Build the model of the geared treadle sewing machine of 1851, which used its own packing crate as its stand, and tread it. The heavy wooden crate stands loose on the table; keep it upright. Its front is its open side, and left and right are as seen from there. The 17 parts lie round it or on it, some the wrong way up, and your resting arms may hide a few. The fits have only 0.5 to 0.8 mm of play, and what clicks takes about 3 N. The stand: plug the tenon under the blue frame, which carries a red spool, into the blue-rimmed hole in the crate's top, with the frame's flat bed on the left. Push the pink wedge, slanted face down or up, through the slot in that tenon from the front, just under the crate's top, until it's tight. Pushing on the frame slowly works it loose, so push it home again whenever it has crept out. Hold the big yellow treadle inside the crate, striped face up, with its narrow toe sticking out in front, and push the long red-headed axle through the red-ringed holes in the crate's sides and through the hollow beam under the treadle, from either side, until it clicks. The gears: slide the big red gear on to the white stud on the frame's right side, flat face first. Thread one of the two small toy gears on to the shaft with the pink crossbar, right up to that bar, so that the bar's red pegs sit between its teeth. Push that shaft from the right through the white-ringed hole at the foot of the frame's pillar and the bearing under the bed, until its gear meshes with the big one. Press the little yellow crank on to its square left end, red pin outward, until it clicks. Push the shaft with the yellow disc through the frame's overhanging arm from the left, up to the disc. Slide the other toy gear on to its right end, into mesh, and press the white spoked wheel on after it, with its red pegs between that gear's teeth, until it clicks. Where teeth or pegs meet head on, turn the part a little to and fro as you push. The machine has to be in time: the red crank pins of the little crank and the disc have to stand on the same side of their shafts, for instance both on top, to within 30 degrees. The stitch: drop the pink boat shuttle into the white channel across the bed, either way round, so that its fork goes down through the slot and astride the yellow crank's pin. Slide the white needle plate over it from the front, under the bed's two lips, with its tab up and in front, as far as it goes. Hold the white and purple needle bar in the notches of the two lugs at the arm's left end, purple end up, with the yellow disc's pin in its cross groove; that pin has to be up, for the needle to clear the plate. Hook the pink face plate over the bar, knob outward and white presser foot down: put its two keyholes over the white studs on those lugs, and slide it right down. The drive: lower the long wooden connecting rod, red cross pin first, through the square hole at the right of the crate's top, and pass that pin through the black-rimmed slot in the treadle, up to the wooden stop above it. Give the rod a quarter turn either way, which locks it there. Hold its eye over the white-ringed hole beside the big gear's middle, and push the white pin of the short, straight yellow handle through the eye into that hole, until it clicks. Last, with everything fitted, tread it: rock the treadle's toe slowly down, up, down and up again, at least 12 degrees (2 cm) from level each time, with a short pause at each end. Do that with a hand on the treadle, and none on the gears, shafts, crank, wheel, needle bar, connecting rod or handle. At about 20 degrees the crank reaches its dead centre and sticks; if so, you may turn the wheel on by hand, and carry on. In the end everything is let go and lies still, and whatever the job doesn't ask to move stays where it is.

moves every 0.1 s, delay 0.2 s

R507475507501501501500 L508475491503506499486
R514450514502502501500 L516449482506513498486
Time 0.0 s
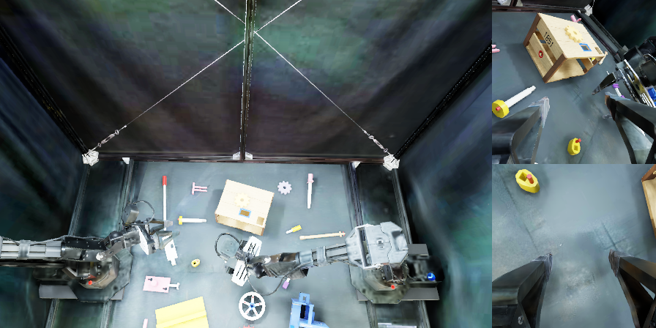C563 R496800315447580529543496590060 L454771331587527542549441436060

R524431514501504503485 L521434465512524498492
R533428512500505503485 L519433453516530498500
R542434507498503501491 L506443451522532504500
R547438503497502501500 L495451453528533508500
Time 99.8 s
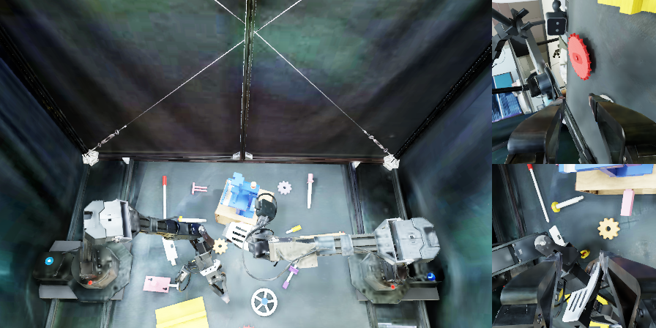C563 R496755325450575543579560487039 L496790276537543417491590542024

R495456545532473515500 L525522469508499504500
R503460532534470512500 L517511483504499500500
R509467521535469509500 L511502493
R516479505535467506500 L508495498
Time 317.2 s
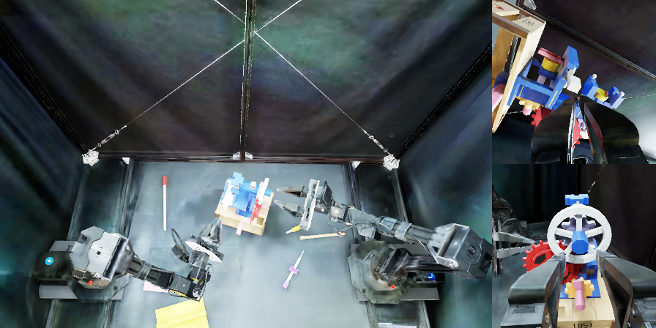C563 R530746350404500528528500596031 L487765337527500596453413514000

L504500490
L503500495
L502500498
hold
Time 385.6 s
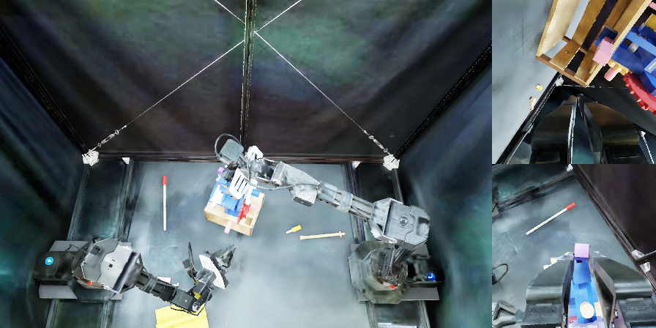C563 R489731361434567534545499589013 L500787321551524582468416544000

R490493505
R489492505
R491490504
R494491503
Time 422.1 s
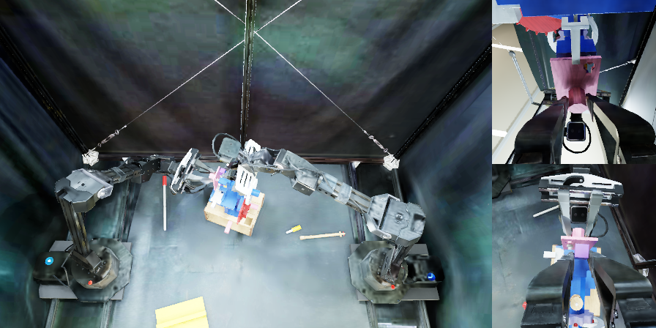C563 R491731360434572520526497597013 L484742362591474467534499594017

L504500500
L504500500
L504500499
L504500499
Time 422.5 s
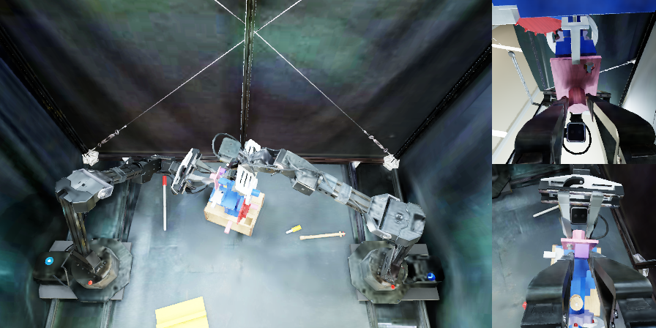C563 R491731360434572520526497597013 L485742362591474467534499594017

L505500499
L506500498
L505499498
L504500499
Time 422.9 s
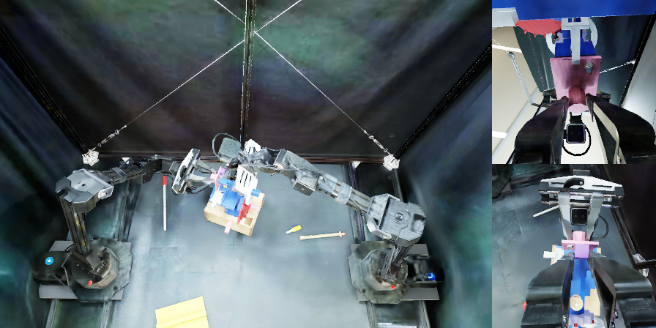C563 R491731360434572520526497597013 L485743362591474468533499594017

L502500500
L502499499
L502500500
L502499500
hold
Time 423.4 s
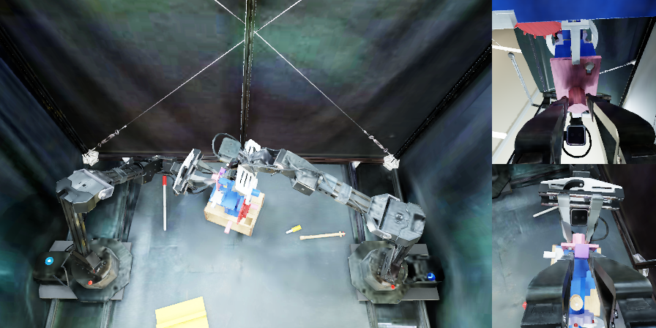C563 R491731360434572520526497597013 L486743362591474467534499594017

hold
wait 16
R500500501500500500514
R500501501500500500514
R500501501500500500510
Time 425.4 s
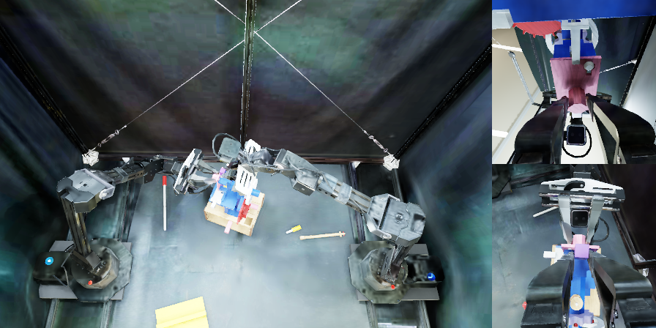C563 R491731360434572520526497597013 L487742362591474467534499594017

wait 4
L497502500
L496504501
L494506501499499500490
L494506502
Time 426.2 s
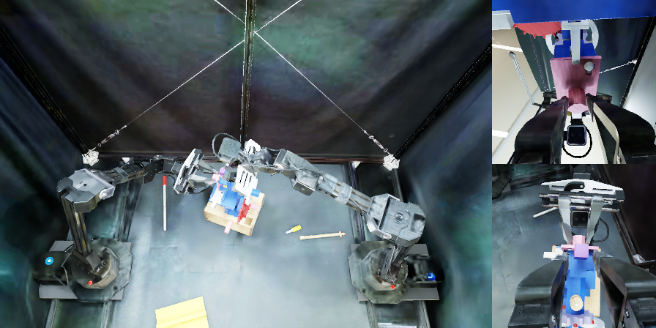C563 R491731360434572520526497597024 L487742361591474467534498594017

L494506502
L495507502
L495508502
L495509502
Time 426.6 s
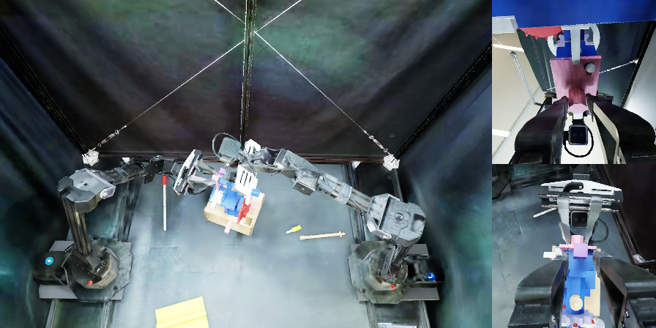C563 R491731360434572520526497597024 L486743361590473466534498594017

L500500500500500500490
hold
hold
hold
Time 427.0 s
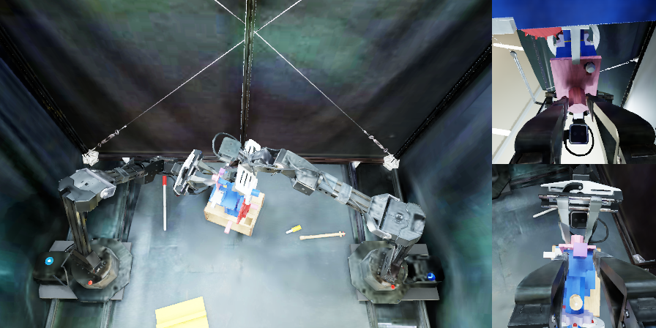C563 R491731360434572520526497597024 L486743361590473466534497594017

L499501501
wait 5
L500495502
L502490504
L501495501500500501490
L499500499
L498502497499500500490
L499499500500500499490
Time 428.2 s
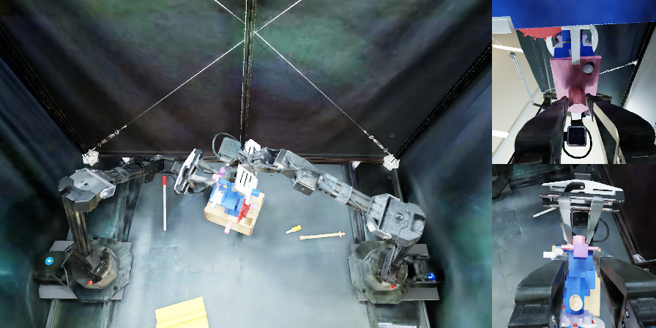C563 R491731360434572520526497597024 L487743362591474466535498594017

L500496503
L500496503
L501497504
L500500501
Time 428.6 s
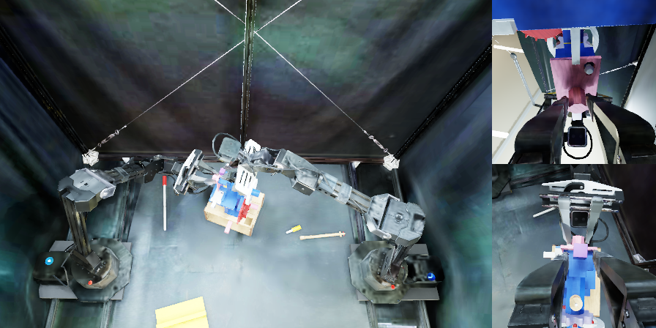C563 R491731360434572520526497597024 L487743362590474466535498594017

L499502499
L499503498499500500490
L499503499
L499502499
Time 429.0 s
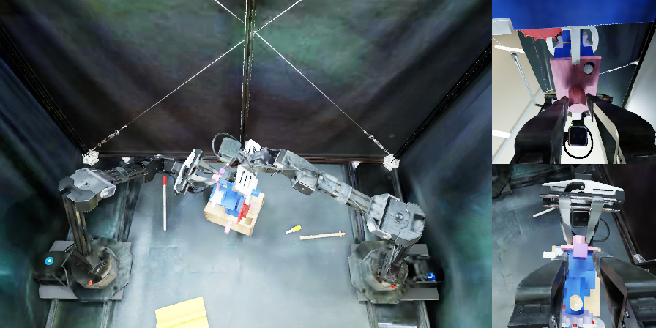C563 R491731360434572520526497597024 L487743362590474466535497594017

hold
hold
hold
hold
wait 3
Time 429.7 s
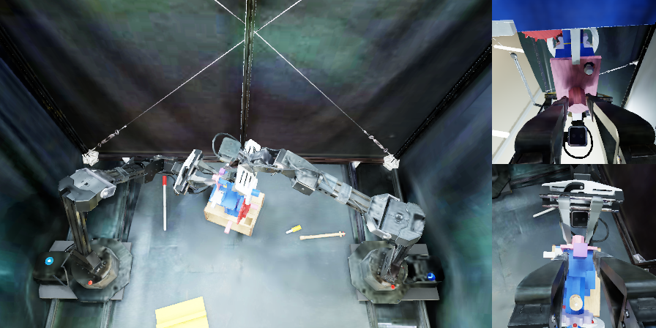C563 R491731360434572520526497597024 L486744362590474466535498594017

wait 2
L500502500
L500504500
L500505500
L500504500
L500503500
hold
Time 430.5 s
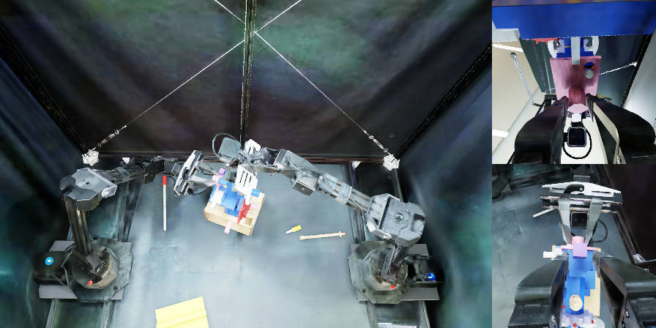C563 R491731360434572520526497597024 L486745362590474466535499594017

hold
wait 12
R502500504 L499499503500499500514
R504501510501501499500 L497498507501499500514
R505493509 L492497508501499500510
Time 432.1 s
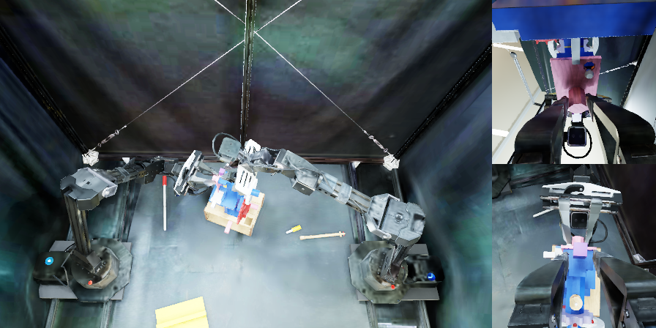C563 R491731360434572520526497597024 L486745361590474466535499594018

R506486505500502500500 L488495507
R505482503 L488494506
R505479504501502503500 L489493503
R504482504501502503500 L493493502
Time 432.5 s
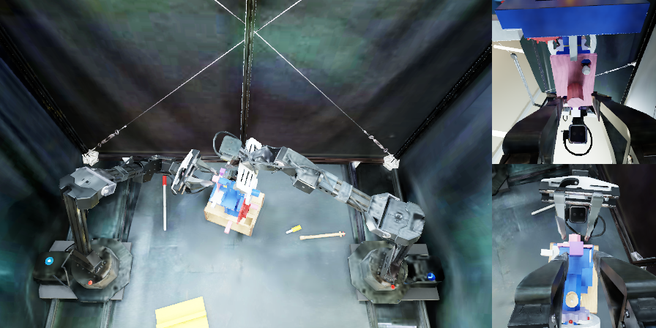C563 R492730361435573520526497597025 L484746363591475466535499594030

R503482503501502503500 L494493501
R504480500 L494494502500500499500
R504480498500501502500 L493495502
R504479496 L494495503
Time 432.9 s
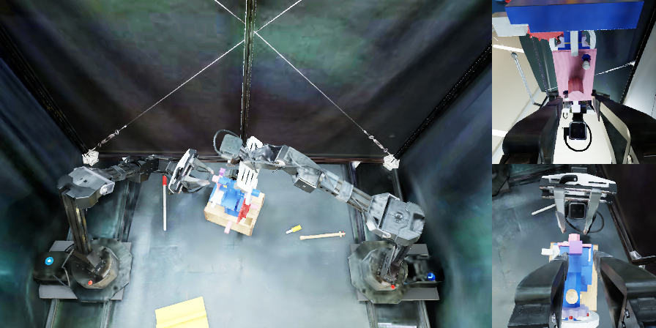C563 R492729361435573520526497596025 L481746363591474466535499594030

R503479494 L494496503
R502483495 L496496502
R501485496 L497496502
R501485497501499503500 L499495501
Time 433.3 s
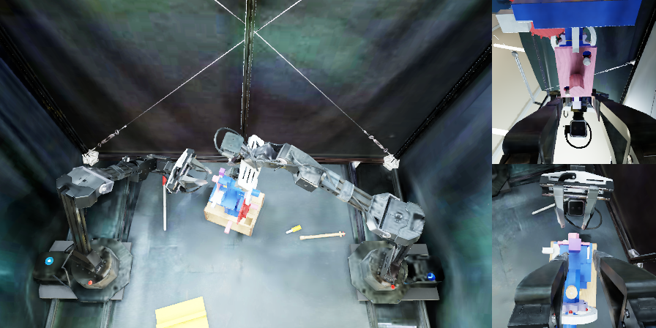C563 R493726361436574520527497596025 L480746364590474466535500594030

R501485497501499503500 L499495502
R501485497501500503500 L499495502
R501486497501500503500 L499495502
R501488498 L499495501
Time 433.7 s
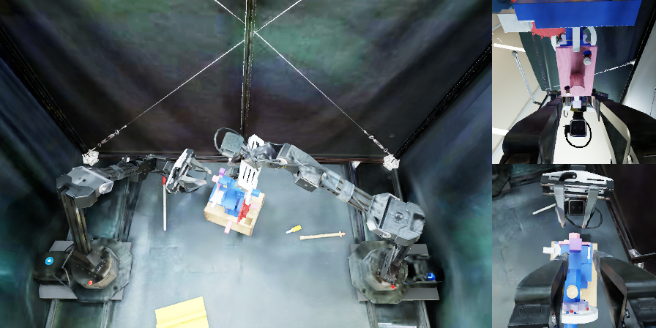C563 R493726361436574520527498596025 L479747364590474466535500594030

R501491498 L499495501
R500495499 L500496501
L500497500
hold
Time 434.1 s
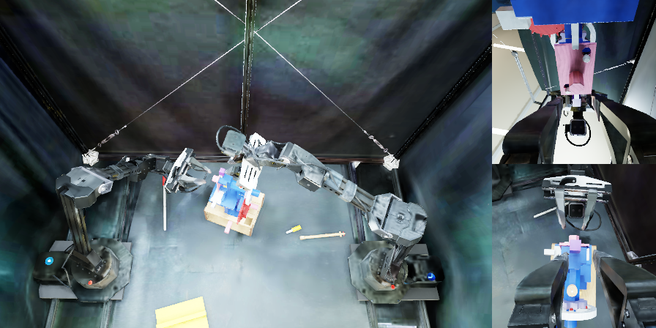C563 R494723361434572521527497596025 L479746364590474466535499594030

hold
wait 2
R518493492500497499515 L489517502492505509470
R537486485500493498515 L478535504484509518470
R555484479500491500508 L480550506479509527484
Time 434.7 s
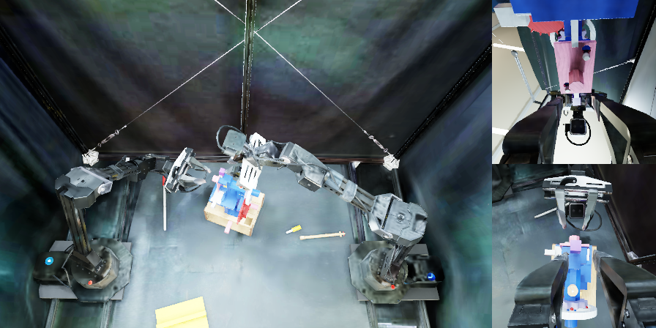C563 R494722360434572520526498596028 L479746364590475466536501593023

R564487478500491502500 L488557503476509532500
R567497474500492503500 L498562492475510535500
R566506470500492503500 L502563485474511536500
R563517466500492503500 L501563485475509536500
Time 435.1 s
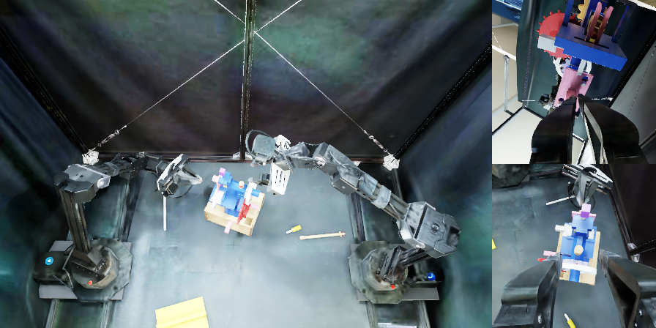C563 R513714352430570513515497599039 L473761365592493460539537584000

R561524464500492503500 L499563484477507536500
R557534463499493504500 L504554485482505530500
R553540462499494504500 L509544485486503525500
R547549464500495505500 L509527489492503514500
